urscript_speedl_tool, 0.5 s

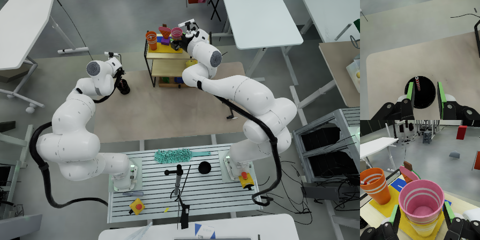R -29 748 790, -51 35 78, 83 0 55, 77. L -430 967 712, 0 83 55, 100 5 -7, 36. Camera 1176, -1 93 35, 100 2 0

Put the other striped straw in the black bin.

speedl(in_tool([0.002, 0.000, 0.000, 0.00, 0.00, 0.00]), a=5) # right
rq_move(184) # right
speedl(in_tool([0.124, 0.156, -0.194, 0.01, 0.20, 0.24]), a=5) # left
rq_move(144) # left
